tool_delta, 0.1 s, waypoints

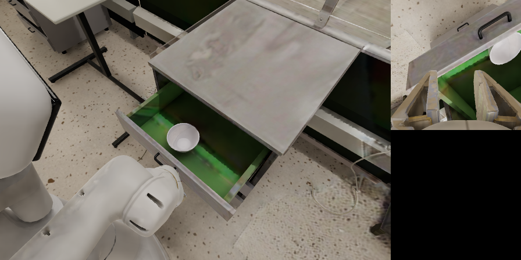R -47 568 173, 14 93 34, -35 -27 90, 47. Camera 577, 0 85 52, 100 0 0

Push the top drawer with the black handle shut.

R506498540492504510501
